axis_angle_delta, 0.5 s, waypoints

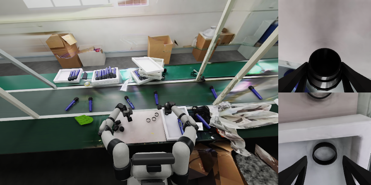R 546 -238 56, 0 1 -100, 100 -7 0, 54. L 536 182 52, 16 4 -99, -31 95 -1, 50. Camera -103 46 1193, 64 0 -77, -3 -100 -3

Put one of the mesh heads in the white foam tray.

right position: -2.7 -13.6 8.0; rotation: -0.15 0.09 -0.98 5.4; gripper: 5.5
left position: -1.1 -13.7 8.2; rotation: -0.83 -0.46 0.31 7.8; gripper: 3.7
